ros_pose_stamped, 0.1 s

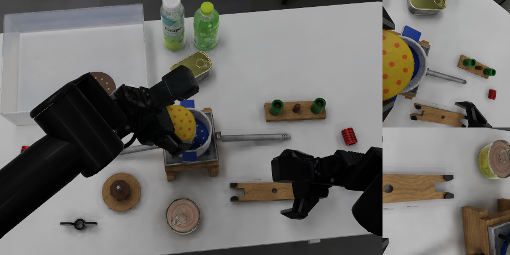R 421 -187 33, 0 50 -87, 100 0 0, 106. L 524 30 180, 17 -51 -84, -94 -35 2, 88. Camera 217 14 1034, 33 -1 -94, -3 -100 0
right_pose: {position: {x: 0.4209, y: -0.1865, z: 0.0331}, orientation: {x: -0.682, y: -0.684, z: -0.183, w: 0.182}}
right_gripper: {position: 0.1061}
left_pose: {position: {x: 0.5242, y: 0.0299, z: 0.1804}, orientation: {x: 0.790, y: -0.545, z: 0.223, w: 0.168}}
left_gripper: {position: 0.0883}

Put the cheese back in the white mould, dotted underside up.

right_pose: {position: {x: 0.4186, y: -0.1819, z: 0.0203}, orientation: {x: -0.682, y: -0.685, z: -0.182, w: 0.183}}
right_gripper: {position: 0.1066}
left_pose: {position: {x: 0.5315, y: 0.0051, z: 0.1722}, orientation: {x: 0.792, y: -0.549, z: 0.208, w: 0.165}}
left_gripper: {position: 0.0778}
